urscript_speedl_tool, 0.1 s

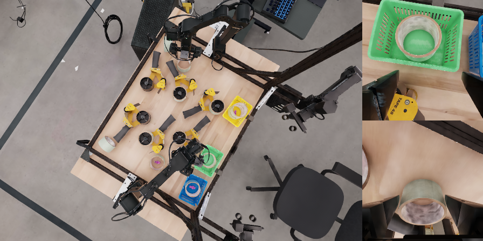R 27 1050 455, -4 95 -31, 99 -1 -15, 80. L 87 999 -137, 45 87 -21, -37 -3 -93, 79. Camera 1090, 0 100 8, 100 0 0

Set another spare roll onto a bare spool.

speedl(in_tool([-0.013, -0.001, 0.004, 0.00, 0.00, 0.00]), a=5) # right
rq_move(128) # right
speedl(in_tool([-0.235, 0.125, -0.089, 0.32, -0.34, -1.04]), a=5) # left
rq_move(0) # left
